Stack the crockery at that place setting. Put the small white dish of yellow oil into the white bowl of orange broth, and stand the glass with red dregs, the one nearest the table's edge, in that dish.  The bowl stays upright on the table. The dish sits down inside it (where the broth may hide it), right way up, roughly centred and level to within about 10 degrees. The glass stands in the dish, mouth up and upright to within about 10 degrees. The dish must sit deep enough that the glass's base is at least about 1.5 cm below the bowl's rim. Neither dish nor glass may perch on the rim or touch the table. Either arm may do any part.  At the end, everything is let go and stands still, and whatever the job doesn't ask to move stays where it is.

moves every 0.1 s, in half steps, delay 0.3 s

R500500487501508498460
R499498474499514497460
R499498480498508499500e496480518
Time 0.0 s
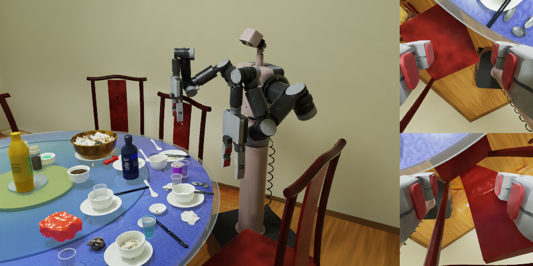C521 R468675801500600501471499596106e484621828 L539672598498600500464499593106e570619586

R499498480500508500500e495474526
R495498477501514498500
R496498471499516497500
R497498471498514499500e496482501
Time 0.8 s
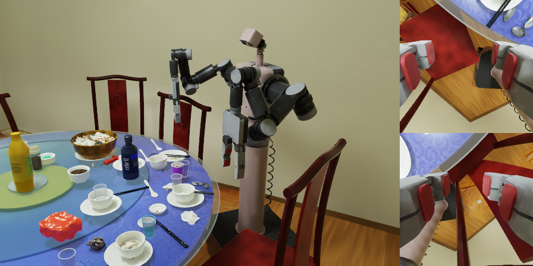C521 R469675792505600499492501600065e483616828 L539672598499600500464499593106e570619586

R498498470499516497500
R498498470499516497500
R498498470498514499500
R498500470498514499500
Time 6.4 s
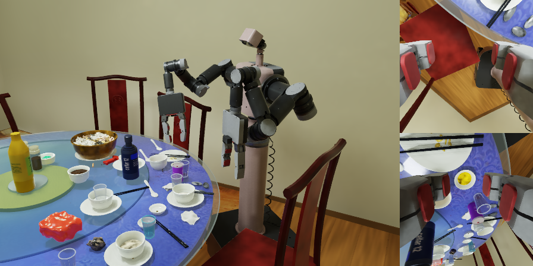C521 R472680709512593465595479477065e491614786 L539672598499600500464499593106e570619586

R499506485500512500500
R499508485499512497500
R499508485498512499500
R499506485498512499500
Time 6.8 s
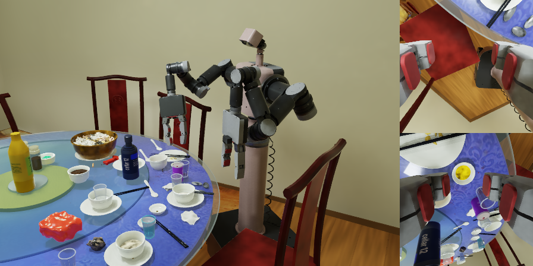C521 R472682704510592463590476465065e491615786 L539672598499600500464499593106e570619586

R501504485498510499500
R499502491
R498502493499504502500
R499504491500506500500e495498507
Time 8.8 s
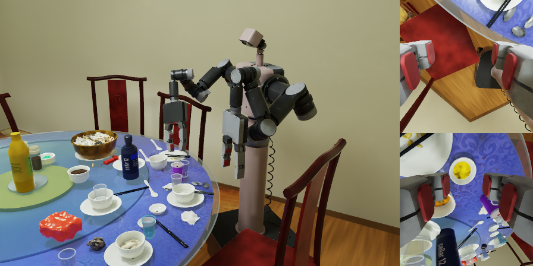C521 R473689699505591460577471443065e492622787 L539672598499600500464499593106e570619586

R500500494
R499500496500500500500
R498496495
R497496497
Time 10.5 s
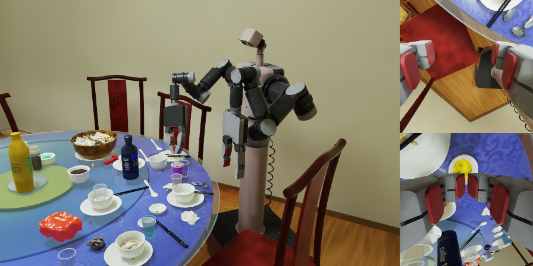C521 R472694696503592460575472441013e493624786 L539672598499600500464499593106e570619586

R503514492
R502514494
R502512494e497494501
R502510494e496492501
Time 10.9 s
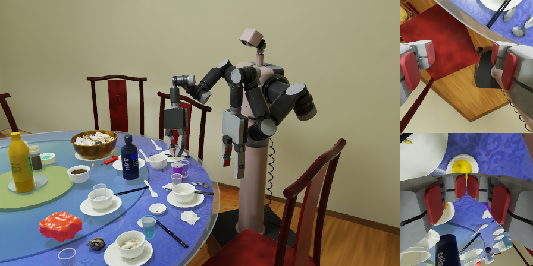C521 R473697695503592461575472440012e494625785 L539672598499600500464499593106e570619586

R499508497
R499508497502502501500
R501508498
R501506496
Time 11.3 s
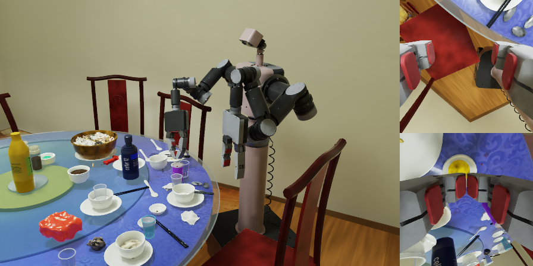C521 R474699693504592461576472441012e494625785 L539672598499600500464499593106e570619586

R501504496
R501506498
R501506498
R501504498
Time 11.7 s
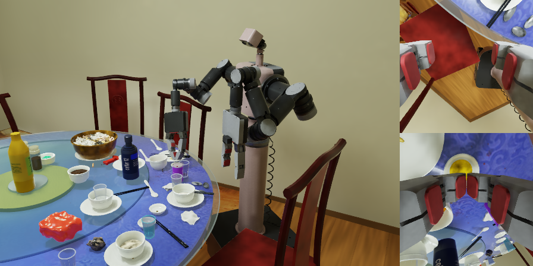C521 R473701693503592462575473440012e495625784 L539672598499600500464499593106e570619586

R501504498
R501504498
R501504498
R501504498
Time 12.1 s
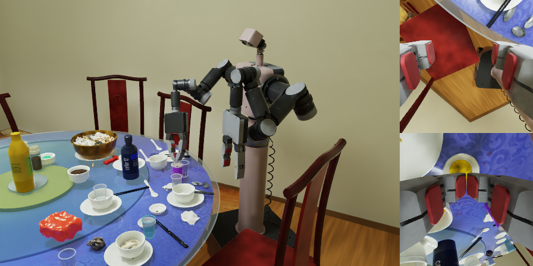C521 R473702693503592462575473440012e495625784 L539672598499600500464499593106e570619586

R501504498
R501504498502500501500
R501504498
R501504496
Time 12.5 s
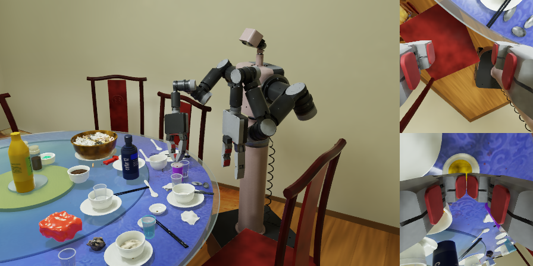C521 R474703692503592462575473439012e495625783 L539672598499600500464499593106e570619586

R501504498
hold
hold
hold
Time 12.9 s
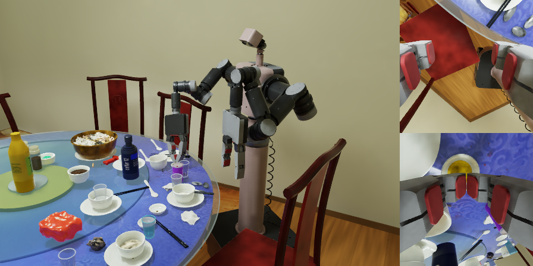C521 R474704692503593463575473439012e496625783 L539672598499600500464499593106e570619586

hold
R500502500
R498504499
R498504499
R500504500
R501506498
R501506498
R500504500
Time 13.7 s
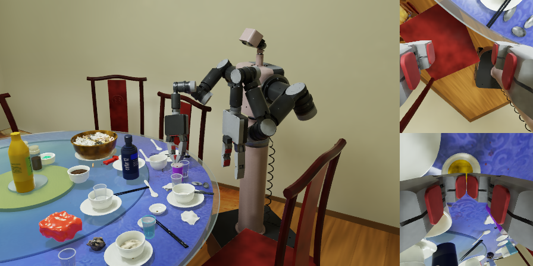C521 R474705692503593463575473439012e496625783 L539672598499600500464499593106e570619586

R500504500
R502504501
R500506500
R500506500
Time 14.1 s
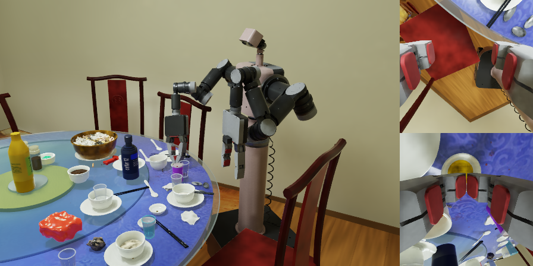C521 R474706691503593463575473439012e496626782 L539672598499600500464499593106e570619586

R501504498
R501504498501498498500
R500504500
R498504499
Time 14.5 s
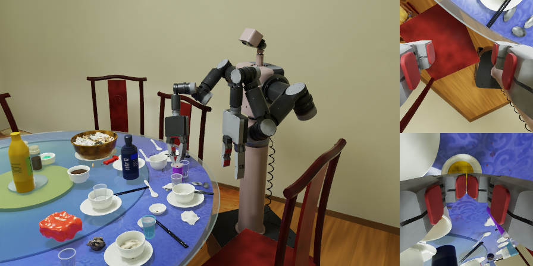C521 R474707691503593463575473439012e496626782 L539672598499600500464499593106e570619586

R500506500
R500504500
R500504500
R501504498
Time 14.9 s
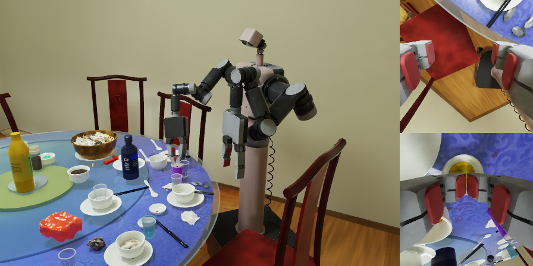C521 R474708692503593463575473440012e496625782 L539672598499600500464499593106e570619586

R500506500
R500504500
R500504500
R500504500
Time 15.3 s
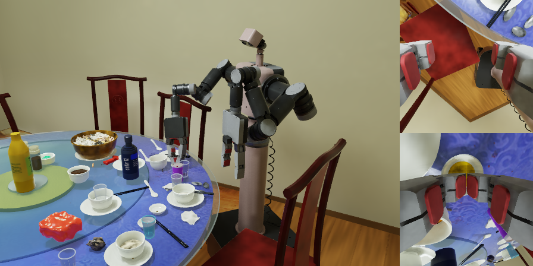C521 R474709691504593463575473440012e496626782 L539672598499600500464499593106e570619586

R500506500
R500506500
R500504500
R500500500
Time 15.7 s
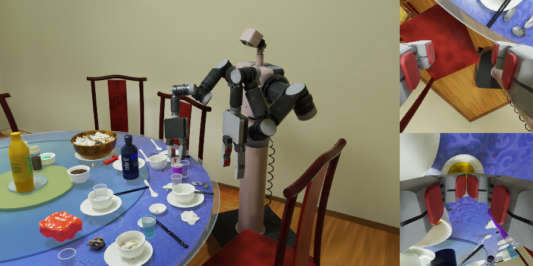C521 R474709691504593463575473440012e496626782 L539672598499600500464499593106e570619586

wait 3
R506500500
R510500501
R516500502
R523500502
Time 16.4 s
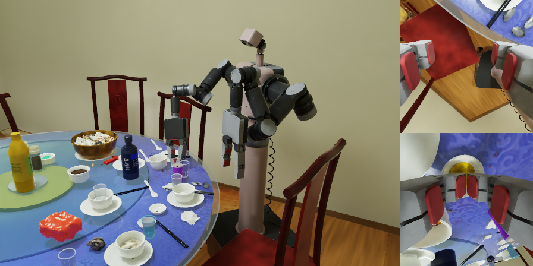C521 R474710691504593463575473440012e497626782 L539672598499600500464499593106e570619586

R525500502
R525500502
R518500502
R514502503
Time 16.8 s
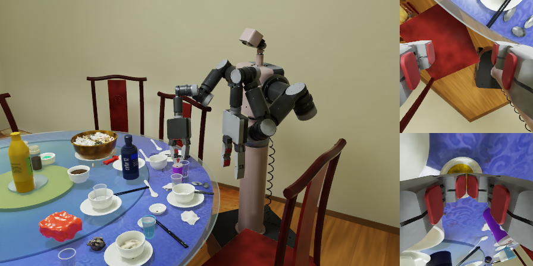C521 R478709691504593462576473441012e497629783 L539672598499600500464499593106e570619586

R506486500e508506494
R502472501e506496489
R503472497499496502500
R500480500501492504500
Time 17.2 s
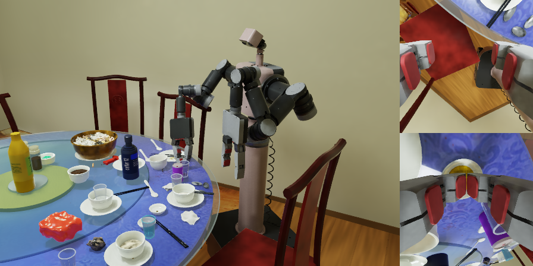C521 R481709692503593463575473440012e498631783 L539672598499600500464499593106e570619586

R498486506504486508500
R497492508504480512500
R497492508504474514500
R497492509504472514500
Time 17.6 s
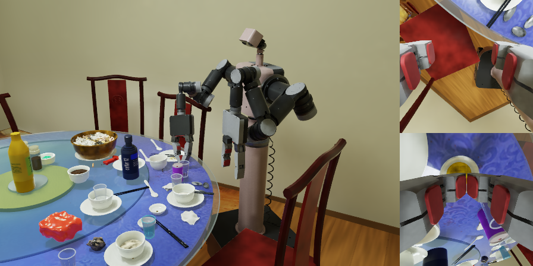C521 R481705692503593464578475443012e498630782 L539672598499600500464499593106e570619586

R495492509505474517540
R497492509505472517540
R499492508504474514540
R497494509504476514534e509508493
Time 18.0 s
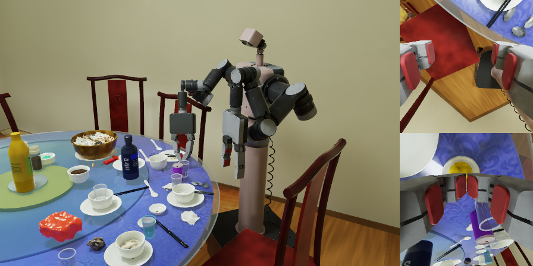C521 R481703694500594467590485459025e497628782 L539672598499600500464499593106e570619586

R497496508503482510516e512510489
R500496500502488507500
R500498500501494504500
hold
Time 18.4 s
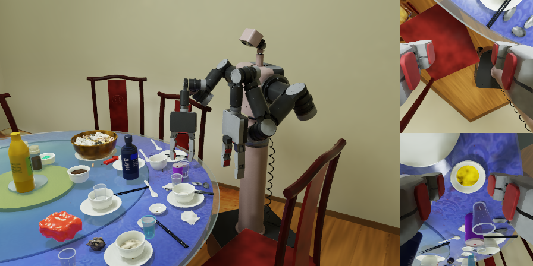C521 R480702696496595470597497477084e497627781 L539672598499600500464499593106e570619586

hold
hold
hold
hold
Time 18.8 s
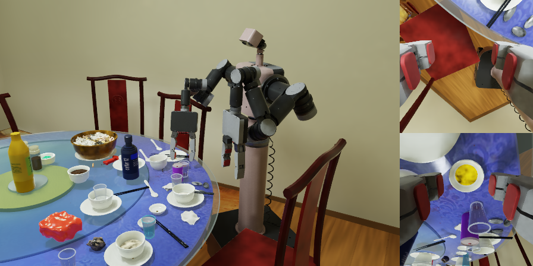C521 R480701696495595469598499481086e498628781 L539672598499600500464499593106e570619586

hold
R498504499
R499504497503500499500
R501504498
R501504498e510506491
R501504498e509508493
R503504497
R499502497
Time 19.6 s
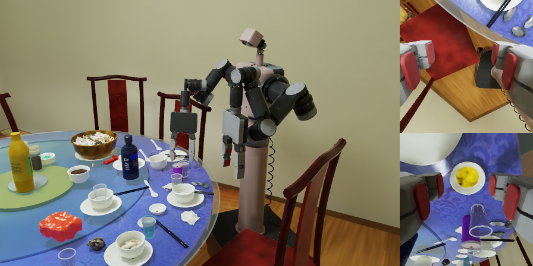C521 R480702696495596471598499481086e498627780 L539672598499600500464499593106e570619586

R499504497
R501504498
R501504498
R500504500502500501500
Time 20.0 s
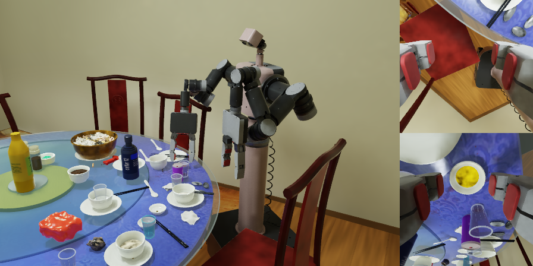C521 R480703696495596471598499481086e499628779 L539672598499600500464499593106e570619586

R500504500
R499504497
R499504497
hold
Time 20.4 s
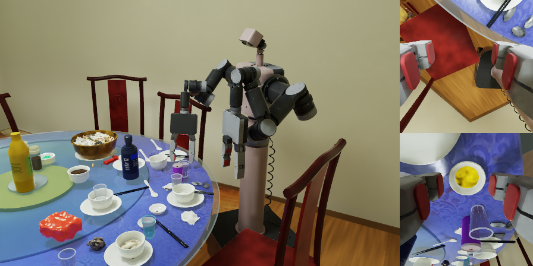C521 R480704696495596472598499480086e500628779 L539672598499600500464499593106e570619586

R501504498
R500504500
R500504500
R500506500
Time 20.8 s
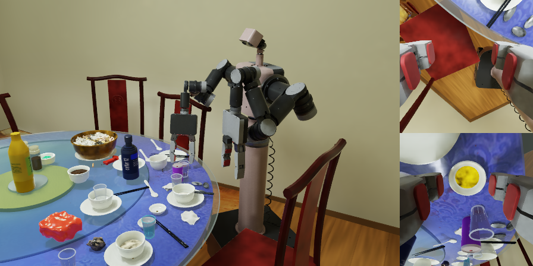C521 R480705695495596472598499480086e500628778 L539672598499600500464499593106e570619586

R500504500
R500504500
R501504498
Re507502492
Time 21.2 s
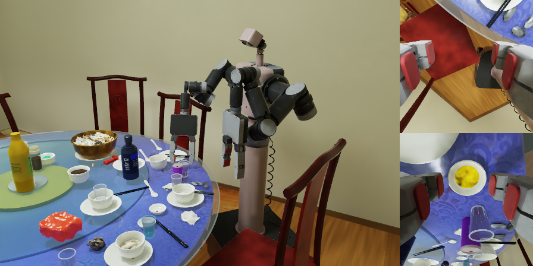C521 R480705695495596471598499481086e500628778 L539672598499600500464499593106e570619586

R500504500
R503506499
R500504500
R500504500
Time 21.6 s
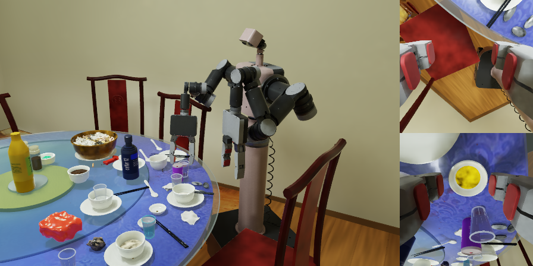C521 R480706695495596472598500481086e501629778 L539672598499600500464499593106e570619586

R500506500
R500506500
R500504500
hold
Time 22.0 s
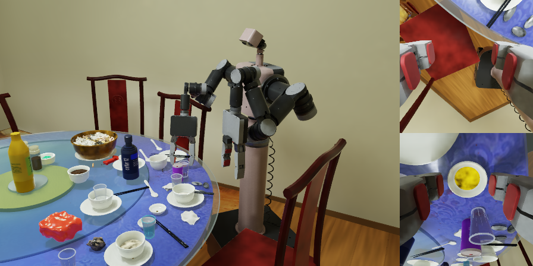C521 R480707695495596472598500481086e501630778 L539672598499600500464499593106e570619586

R500504500
R500506500
R500506500
R500504500
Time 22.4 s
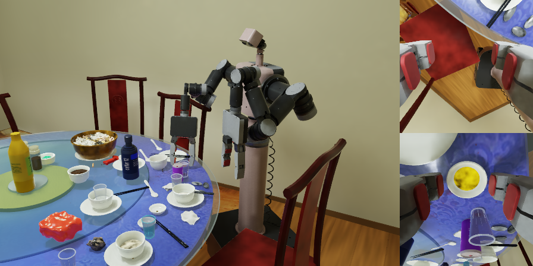C521 R480708695495596471598499481086e501630778 L539672598499600500464499593106e570619586

R500504500
R500504500
R500506500
R500504500
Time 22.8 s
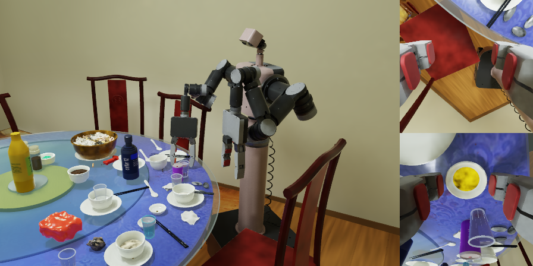C521 R480709694495596471598499481086e501631778 L539672598499600500464499593106e570619586

R500504500
R500504500
R500506500
R500500500
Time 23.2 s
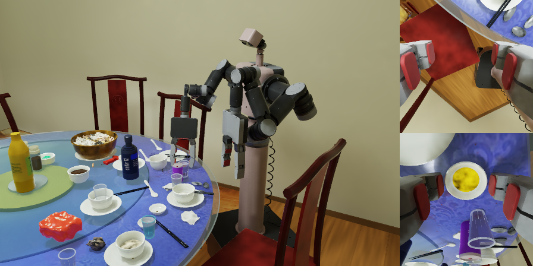C521 R480710694495596471598499481086e502631778 L539672598499600500464499593106e570619586

R500500500
hold
R500498500
R501496503
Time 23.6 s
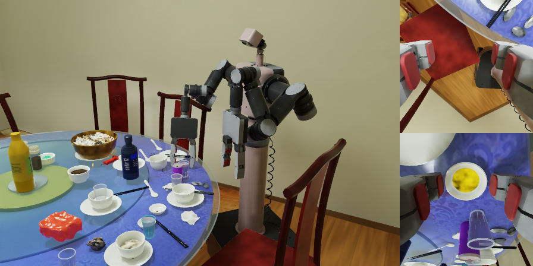C521 R480710694495596471598500482086e502631778 L539672598499600500464499593106e570619586

R500498500
hold
hold
R500500500500500500476
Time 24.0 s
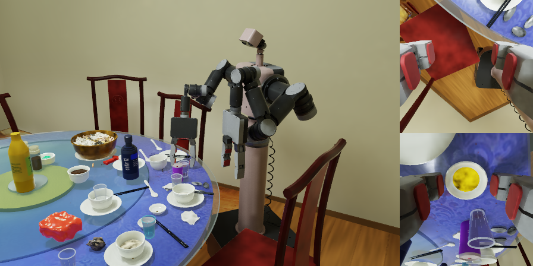C521 R480710694495596471598499482086e502631778 L539672598499600500464499593106e570619586

R500500500500500500476
hold
hold
hold
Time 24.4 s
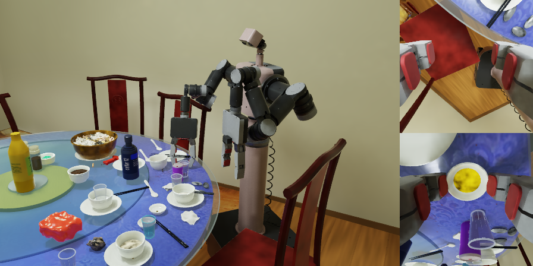C521 R480710694495596472598499481063e502631778 L539672598499600500464499593106e570619586

hold
hold
hold
R500500500500500500505
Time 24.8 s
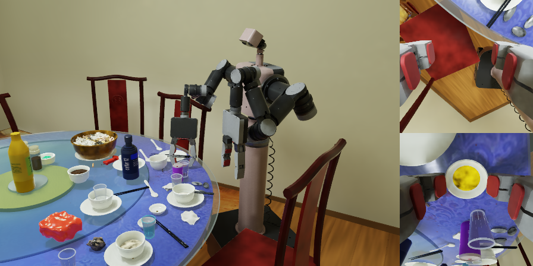C521 R480710694495596471598499481060e502631778 L539672598499600500464499593106e570619586

hold
hold
hold
hold
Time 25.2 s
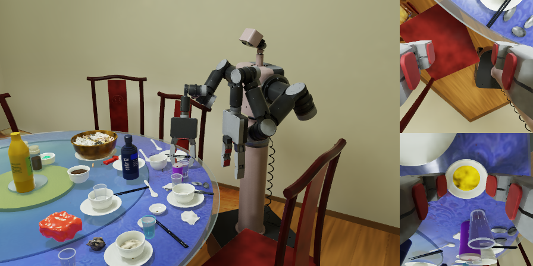C521 R480710694495596471598499481063e502631778 L539672598499600500464499593106e570619586

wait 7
R501478503
R501454503497502501500
R500432500497504501500
R499422502498504499500
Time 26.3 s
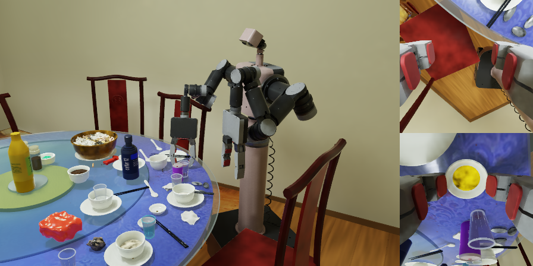C521 R480709695495596472598500481063e501630778 L539672598499600500464499593106e570619586

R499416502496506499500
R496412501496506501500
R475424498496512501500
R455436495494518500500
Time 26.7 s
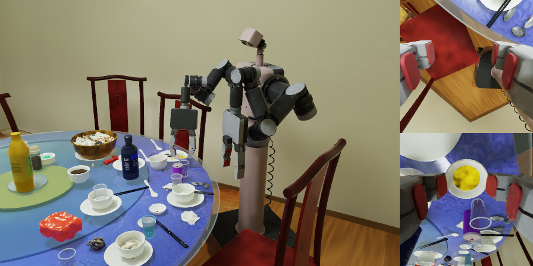C521 R480695696494595471598499478063e500625777 L539672598499600500464499593106e570619586

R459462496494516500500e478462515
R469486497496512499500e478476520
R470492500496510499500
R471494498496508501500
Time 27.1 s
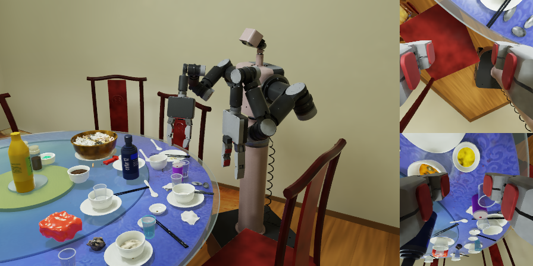C521 R474680695491594467595498469062e498616776 L539672598499600500464499593106e570619586

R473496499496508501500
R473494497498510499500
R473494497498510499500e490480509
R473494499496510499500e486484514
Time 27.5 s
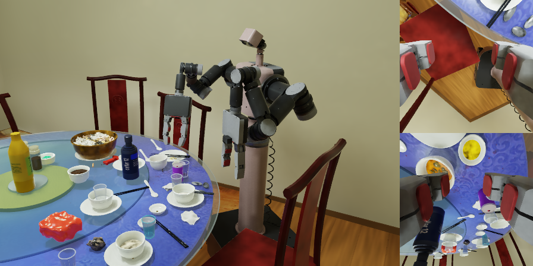C521 R469679694490593466593497463063e495614779 L539672598499600500464499593106e570619586

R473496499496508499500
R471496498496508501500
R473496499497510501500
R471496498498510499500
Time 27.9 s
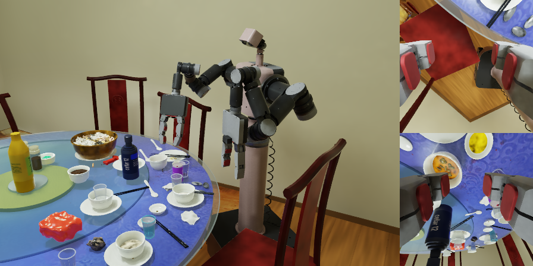C521 R463677694488592464590495456063e494611780 L539672598499600500464499593106e570619586

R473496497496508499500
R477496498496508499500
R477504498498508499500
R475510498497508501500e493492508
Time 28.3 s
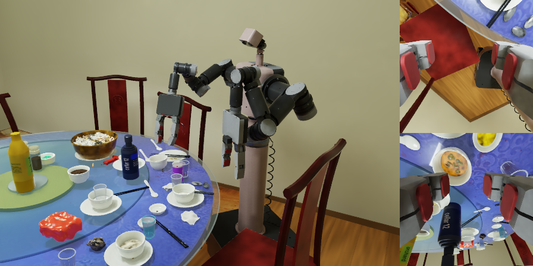C521 R456677694485592463586494449063e493609781 L539672598499600500464499593106e570619586

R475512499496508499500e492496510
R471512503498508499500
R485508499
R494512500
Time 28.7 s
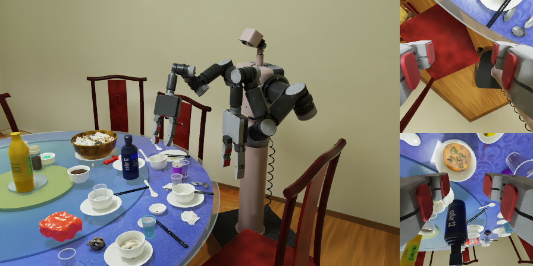C521 R452678693483591461583492445063e492609782 L539672598499600500464499593106e570619586

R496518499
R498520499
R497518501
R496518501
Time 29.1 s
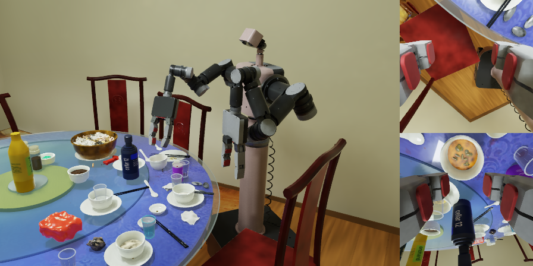C521 R448680693482590461581491442063e492609782 L539672598499600500464499593106e570619586

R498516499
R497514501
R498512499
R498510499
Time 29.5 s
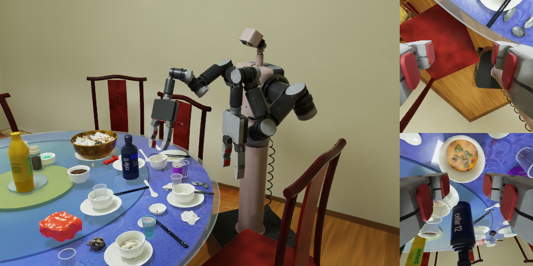C521 R448683692482590461581491442063e492611782 L539672598499600500464499593106e570619586

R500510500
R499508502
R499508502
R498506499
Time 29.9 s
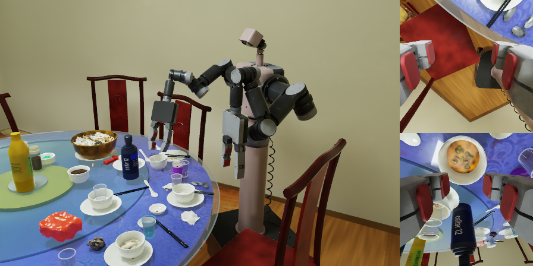C521 R447686692482590461581491442063e492612783 L539672598499600500464499593106e570619586

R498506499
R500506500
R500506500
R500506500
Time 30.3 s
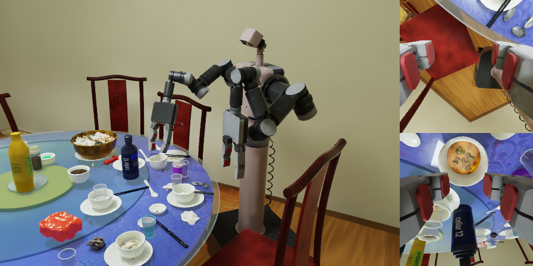C521 R447687692482590461581491442063e492613783 L539672598499600500464499593106e570619586

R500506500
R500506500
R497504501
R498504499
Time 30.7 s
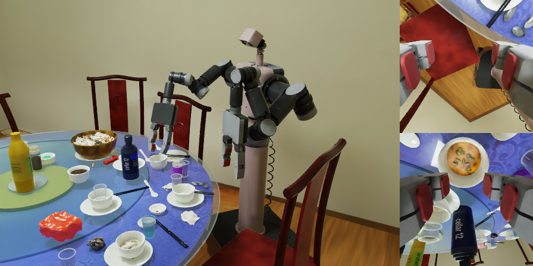C521 R447688692482590461581491442063e492614783 L539672598499600500464499593106e570619586

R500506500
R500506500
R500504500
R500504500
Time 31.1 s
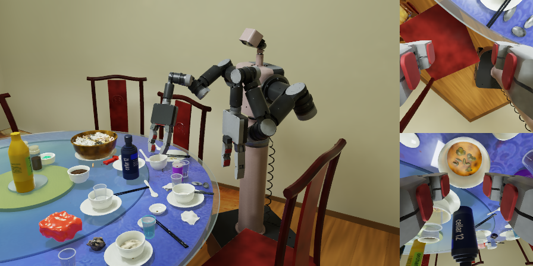C521 R447689692482590461581491442063e492614783 L539672598499600500464499593106e570619586

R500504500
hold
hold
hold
